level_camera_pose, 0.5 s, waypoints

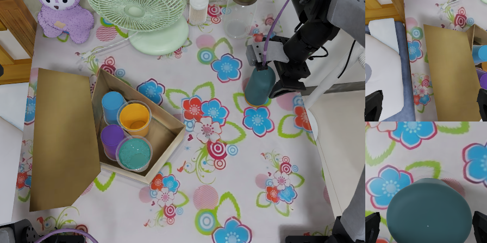R 208 616 386, -37 92 -10, -17 4 98, 89. L -345 404 268, 0 89 45, 100 -1 1, 90. Camera 712, 0 92 40, 100 0 0
R552654347463592490483504598089 L414601317500589545600499501090

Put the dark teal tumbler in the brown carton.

R550652347458590491483501598089
